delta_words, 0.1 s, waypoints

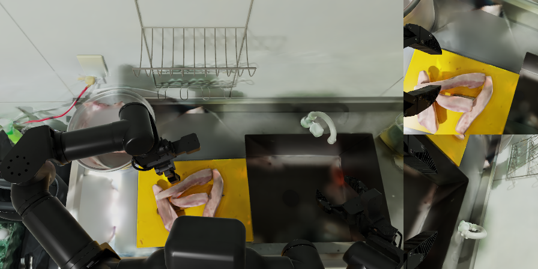R 450 1069 212, -33 55 76, 92 -1 40, 105. L -81 1066 260, 17 98 5, 33 -1 -94, 64. Camera 1239, 2 94 34, 100 -2 0

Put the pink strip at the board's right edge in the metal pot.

L right 41 down 23 near 29 tipnear 1 ccw 10 tipleft 4 open 1
